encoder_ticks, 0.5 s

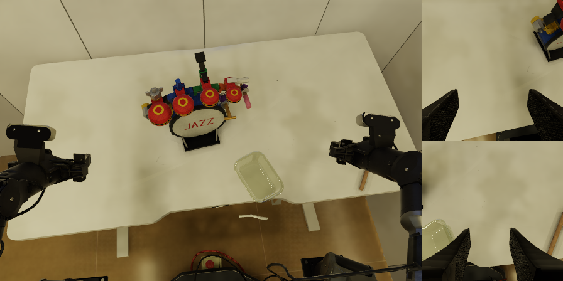R joints -24 62 -46 26 50 -30, 267 -345 201, 59 11 -80, -7 -98 -19, 46. L joints -8 55 -56 -1 56 -1, 261 273 262, 59 -9 -80, -13 -99 1, 80. Camera -7 -15 868, 43 -3 -90, -7 -100 -1
1775,2754,1527,2344,2620,1703,46,1953,2676,1413,2040,2686,2033,80

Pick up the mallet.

1674,2825,1531,2277,2613,1719,45,1962,2673,1420,2043,2676,2053,80
